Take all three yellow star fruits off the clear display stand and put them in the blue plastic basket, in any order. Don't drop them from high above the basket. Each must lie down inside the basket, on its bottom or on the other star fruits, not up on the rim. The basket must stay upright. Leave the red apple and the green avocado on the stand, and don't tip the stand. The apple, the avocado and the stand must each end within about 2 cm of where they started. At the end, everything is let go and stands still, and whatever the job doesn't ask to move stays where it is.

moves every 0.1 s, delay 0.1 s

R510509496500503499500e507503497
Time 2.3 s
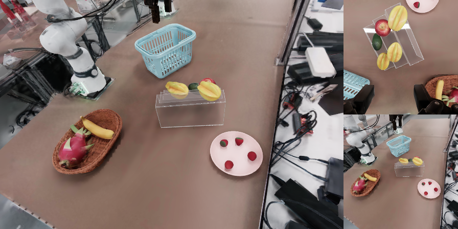C549 R478572417492600500455497411063e377517465

R533533485499510498500e526510489
R561565471499518497500e548521480
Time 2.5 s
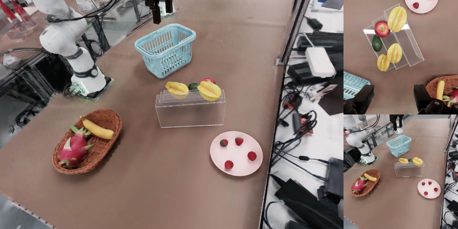C549 R481575416493600500451497413063e380518464

R575590462499523496500e563534473
R571595463500523495500e560540473
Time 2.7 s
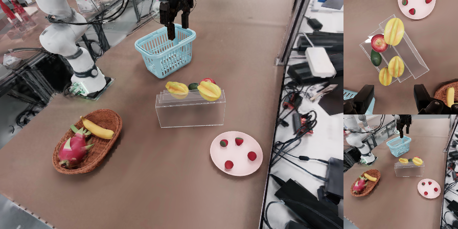C549 R499597407496600500435498424063e393525459

R552579471500520495500e544536479
R530548483500513497500e526524487
